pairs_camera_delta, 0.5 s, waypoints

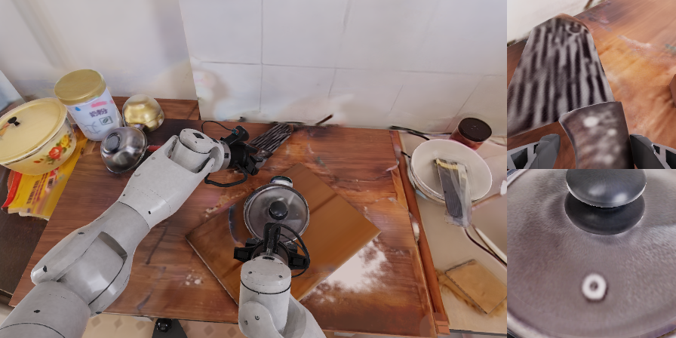R 41 172 730, 10 -13 99, 99 10 -9, 54. L 13 -37 909, 64 -2 77, 62 60 -50, 43. Camera 762, 0 -58 -82

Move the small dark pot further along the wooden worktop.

R: position x=+0 y=-12 z=-12 rotation rx=+1.2 ry=-0.7 rz=+0.5 grip=-40 | L: position x=+0 y=+1 z=+0 rotation rx=+0.1 ry=+0.3 rz=+0.4 grip=-43
